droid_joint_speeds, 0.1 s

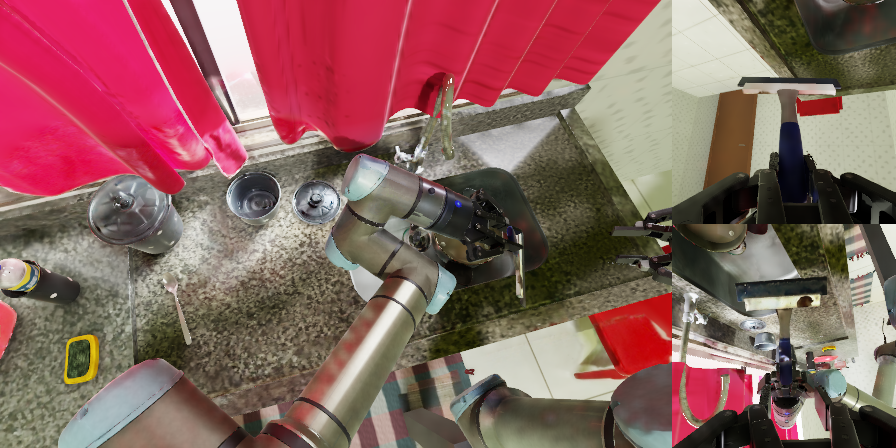R joints 15 -85 90 -36 -54 -158, 354 -512 356, 39 83 -41, -89 45 5, 45. L joints 39 -50 76 -163 -148 36, 421 -376 302, -42 -83 -36, 90 -43 -4, 26. Camera 289 -16 919, 36 -9 -93, -25 -97 0

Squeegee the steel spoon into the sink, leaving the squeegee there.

[0.00, 0.00, 0.00, 0.00, 0.00, 0.00, 0.49, 0.42, -0.81, 0.86, 0.80, 0.34, 0.64, 1.00]
